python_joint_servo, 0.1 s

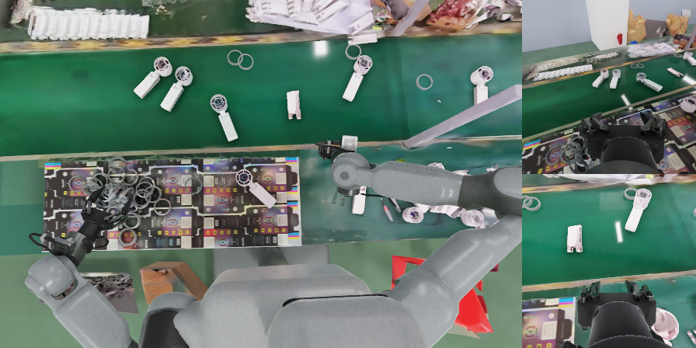R joints 20 34 -90 117 128 1 58, 428 -211 75, 41 -4 -91, -8 -100 1, 60. L joints 97 -68 -89 -115 -6 29 71, 294 457 213, 75 -29 -59, -37 -93 -1, 89. Camera 199 36 1237, 13 0 -99, -5 -100 0
right.servo_j([0.348, 0.598, -1.570, 2.041, 2.234, 0.010, 1.005])
right.gripper.move(0.060)
left.servo_j([1.699, -1.183, -1.549, -2.001, -0.105, 0.500, 1.241])
left.gripper.move(0.089)

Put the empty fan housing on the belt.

right.servo_j([0.348, 0.535, -1.592, 2.102, 2.202, 0.031, 1.014])
